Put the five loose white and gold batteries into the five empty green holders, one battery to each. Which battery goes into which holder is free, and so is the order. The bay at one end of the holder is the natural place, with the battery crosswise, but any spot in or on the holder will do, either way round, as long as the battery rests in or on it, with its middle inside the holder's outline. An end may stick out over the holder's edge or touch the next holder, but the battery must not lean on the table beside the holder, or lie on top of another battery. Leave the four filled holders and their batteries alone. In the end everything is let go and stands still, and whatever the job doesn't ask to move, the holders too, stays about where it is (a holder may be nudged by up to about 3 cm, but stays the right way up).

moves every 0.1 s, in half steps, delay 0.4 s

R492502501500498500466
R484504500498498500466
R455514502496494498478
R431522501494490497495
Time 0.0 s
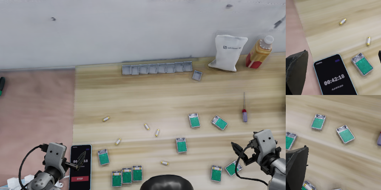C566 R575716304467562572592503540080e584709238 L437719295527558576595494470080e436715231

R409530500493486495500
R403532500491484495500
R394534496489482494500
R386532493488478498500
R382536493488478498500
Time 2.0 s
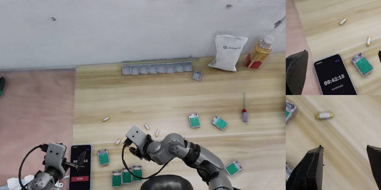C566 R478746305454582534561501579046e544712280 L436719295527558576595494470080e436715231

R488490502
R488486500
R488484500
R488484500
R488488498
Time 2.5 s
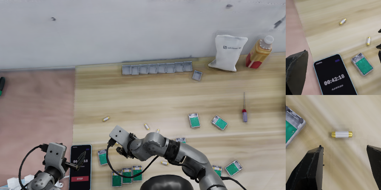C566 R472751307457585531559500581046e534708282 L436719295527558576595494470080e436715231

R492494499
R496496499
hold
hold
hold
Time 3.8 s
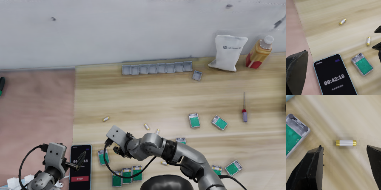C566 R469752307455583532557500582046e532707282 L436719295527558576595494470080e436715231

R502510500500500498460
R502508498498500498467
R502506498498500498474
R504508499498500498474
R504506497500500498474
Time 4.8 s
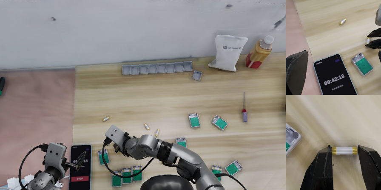C566 R467756309455583533558499581027e529707281 L437719295528559576595494470067e436715232

R508438503498504502490 L539590588476538517500e488474575
R535436513499514504490 L547596591474542517500
R564446518499522504490 L545598591474542517500
R601462527499534506490 L538598582475538519500
R617472531501538506490 L531594573477534521500
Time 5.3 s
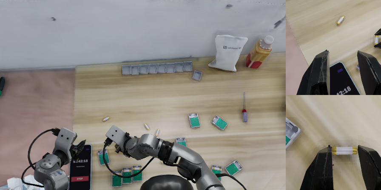C566 R469753310458585533558497581027e532707282 L442730309536568564588498453031e436713243

R629478535501542508490 L522570547484526518500
R628476539503540506490 L510546530490518513500
R630476539503542506490 L502518512497508508500
R632478541503542506490e573510469 L505500511
R632482541503544506490e567504466 L503488508
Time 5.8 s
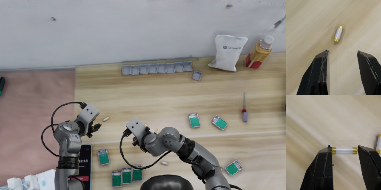C566 R490749315467585540575497566027e544711281 L451746326541580543574498433031e439709261

R635484544505544507490 L505486511
R637484544505544505490 L505486511
R634486544505542505490 L505486511
R600486537505534505490 L505488509
R571488529506526503490 L503492506
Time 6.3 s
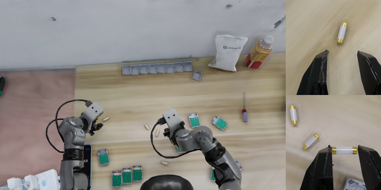C566 R521748322482585549592497539027e561714274 L451752327539584538571498429031e442709266

R532488518503514504490 L501494504
R521490513504508501490 L502496502
R511492509
R507490509
R507490507
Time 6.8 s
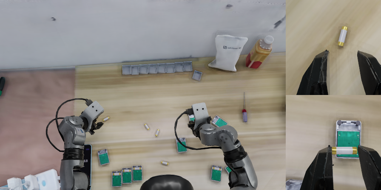C566 R543747328492585552599498517027e571711270 L451750329540583539570500429031e442708266

R507490507
R505490507
R501494504
R500496502
hold
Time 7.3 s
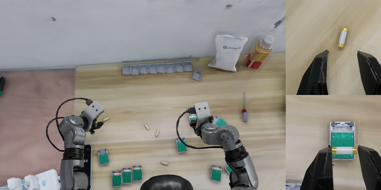C566 R544747329493585553599498516027e571711270 L451750329540583539570500429031e442708266

hold
hold
hold
R498512512 L511512509
R497524524 L522524517
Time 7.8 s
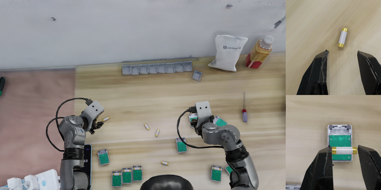C566 R545746329494584554599498515027e571711270 L451750329540583539570500429031e443709267

R500538530 L523536521
R499544524 L516540516
R500536514 L507532509
R499528506 L501524504
R500516502500498500514 L500512502500502502469
R500510500500498500509 L502506502500502502469
R500506498498500500508 L502506498498502502482
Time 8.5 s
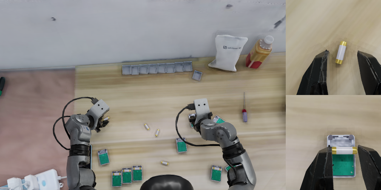C566 R544751334493584554599499514027e570711272 L456755332541583539570499429031e446710269

R504506497 L502506498498502502494
R502506496 L502506498498502502494
R500504498 L501506496498502502494
R500496498 L501506496
R500488498 L501506496
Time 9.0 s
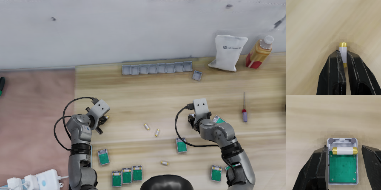C566 R544753335493584554599500514035e569711272 L456757333541582540570499429007e447710270

R494472497500498500490 L501494496
R488456500502496500490 L501482496
R459458491502490500494 L499462494
R432466481500482502500 L497444494502504500494
R397480469500474502500 L493444463502516498494
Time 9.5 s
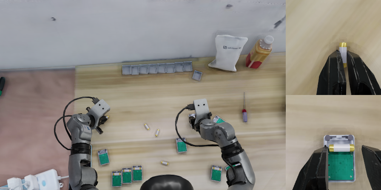C566 R544753334494584553599499514034e569711273 L456757333540583539570500428007e447710270

R380490462500468502500 L492452434502528498494
R368502457500466500500 L491464402502542496494
R368510457500466500500 L496470389507552495494
R370514457500466500500 L493474382509556493494
R374518459502468498500 L495470386511556493494
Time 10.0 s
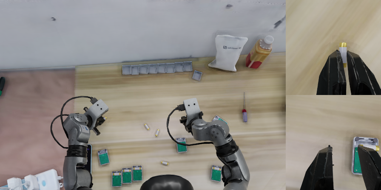C566 R529746330486584553596499527027e563712275 L453750325541585533565499424007e441708264

R411518470502476496500 L498468423511542493494
R440516480501484496500 L500470456513530496494
R475508491501492496500 L502474488511516495494
R485504494 L496482498506506497494e493480493
R494502497 L497486506e494484499
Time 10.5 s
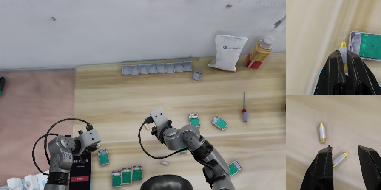C566 R501749321473584547587500549027e551715277 L450750298552584514533495406007e432705247

R494500497 L496490503
R492500497 L499492504
R492498497 L497492506
R494498499 L497492506
L498496504
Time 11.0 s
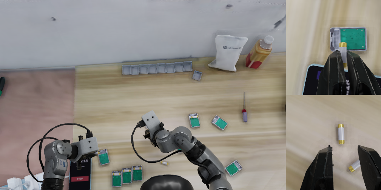C566 R499750321473584547586499551027e548715278 L450747296554583512526497404007e430703243

L498496502
hold
hold
hold
hold
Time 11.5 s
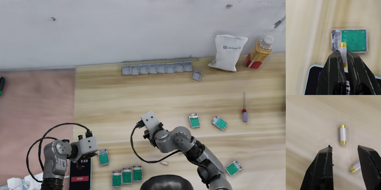C566 R498750320473584547586499552027e548715278 L450747296555582514527498404007e430703243

R495514509500498500500 L512514504
R489526521500496502500 L521526509
R487536524500496500500 L527538510
R489540523 L523540509
R496532514 L514532504
R499524508500498500500 L506526501
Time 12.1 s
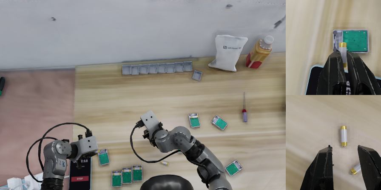C566 R497751322472584546585499553027e547714279 L452748297556582515527499404007e430703244

R500510502502498500473 L502514500499500504514
R502506500500498500473 L502508500500500502510
R502506496498500500486 L502504500500500502508
R502506496498500500494
R502506496498500498494
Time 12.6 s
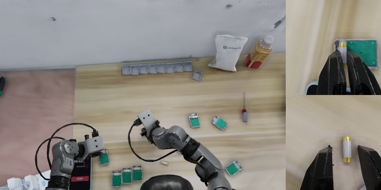C566 R495757325471583547584499554014e546713280 L455753298555582515527499404008e432707245

R502506496498500498494
R504506499 L502492498
R504506497 L502482500
R504494499 L496458499500502500534
R502480496 L492440499500500498534
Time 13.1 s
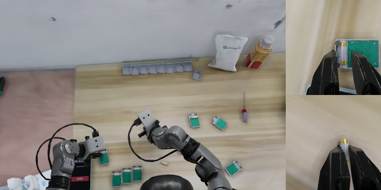C566 R495757325471583547584499554007e545713280 L455754298555583515528499404016e432706245

R507458495 L472414494502500498522e479440489
R507438495 L455396488502500498505e480424485
R534434484501500506494 L459414489
R564442470501500506494 L474438495503500492500
R601458451503500506494 L488470500501498494500
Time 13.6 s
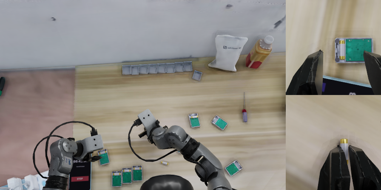C566 R496756324473585546584497554007e546713279 L453747298553584514527499404047e430703245

R615468440505498507494 L492484501
R623474435505498507494 L496492501e498478500
R621472437507498509494 L496496501e498474500
R623474437507498509494e620456399 L498498500
R627474442507500507494e612434381
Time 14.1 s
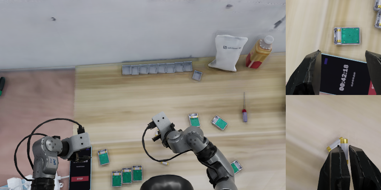C566 R516749316475586545585497552007e560714272 L446734296554583514527499404049e428693243

R627474450512500504494 L498496502
R621472455513500508494 L498496502
R632470465518500502494 L498498502
R637466471520498501494
R637468473520498499494 Le500484502
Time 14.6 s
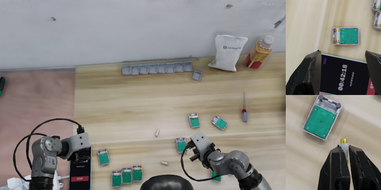C566 R543749299474587542585501552007e583708251 L446733296554583514527498404049e427690243

R643472472519498494494 Le500482502
R609478482515496494494
R578484488511496493494
R539488497506496497494
R522492499
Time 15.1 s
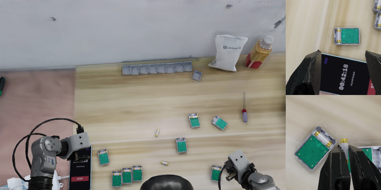C566 R571748284471585543587504550006e588692224 L446733296554583514527499404049e427689243

R512492502
R510494501
R508492503
R508494503
R506494501
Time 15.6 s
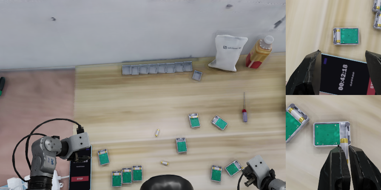C566 R582747282471583547586501551006e587689219 L446733296554583514527498404049e427688243

R504496501
hold
hold
hold
hold
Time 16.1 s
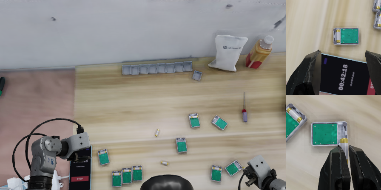C566 R583746282472583548586499551006e587689219 L446733296554583514527499404049e427688243

R491512511
R481524524500498500494
R477538525
R480546516494498499494
R489540505494498499494
R494532497
R499518494496500499514
